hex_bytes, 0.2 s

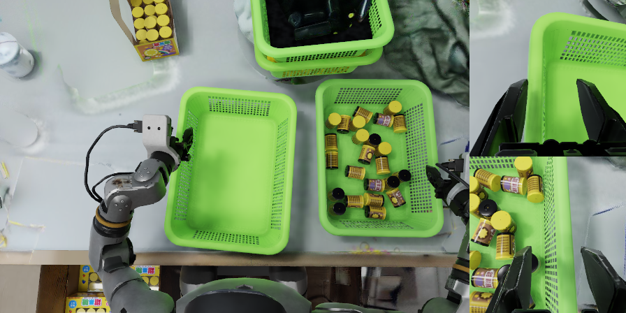R 418 750 124, 1 75 66, 100 2 -3, 41. L -126 736 206, 19 64 75, 98 -21 -8, 40. Camera 875, -1 98 20, 100 1 0

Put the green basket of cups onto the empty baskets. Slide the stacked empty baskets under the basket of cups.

8008008008008008008057FB7E680480B8038077F7
